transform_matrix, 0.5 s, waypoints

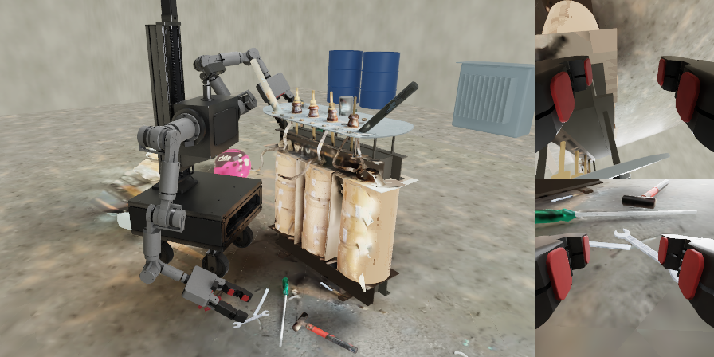R 335 -354 34, 87 23 -44, 22 -97 -7, 106. L 298 464 706, 55 0 -84, 51 79 33, 106. Camera 945 -1737 1199, -32 88 -34, 94 34 0
right matrix: 0.446 0.225 0.866 0.335 0.039 -0.972 0.232 -0.354 0.894 -0.069 -0.443 0.034; gripper: 0.106
left matrix: -0.659 0.515 0.548 0.298 0.614 0.789 -0.003 0.464 -0.434 0.335 -0.836 0.706; gripper: 0.106

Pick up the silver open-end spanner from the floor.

right matrix: 0.444 0.304 0.843 0.354 0.104 -0.952 0.289 -0.351 0.890 -0.041 -0.454 0.043; gripper: 0.049
left matrix: -0.660 0.514 0.549 0.298 0.612 0.791 -0.005 0.464 -0.436 0.333 -0.836 0.706
